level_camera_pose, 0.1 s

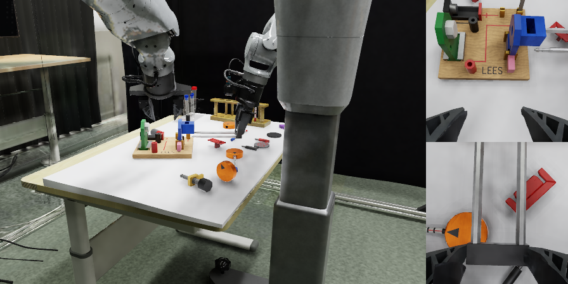R 81 325 1049, -28 96 -2, -3 1 100, 53. L -130 245 916, -1 87 49, 100 -1 3, 49. Camera 389, 0 32 95, 100 0 0
R520581512472596498497501600053 L468561479499587549600499503049

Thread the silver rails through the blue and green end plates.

R519581513472596499497501600012 L468561479499587549600499503050
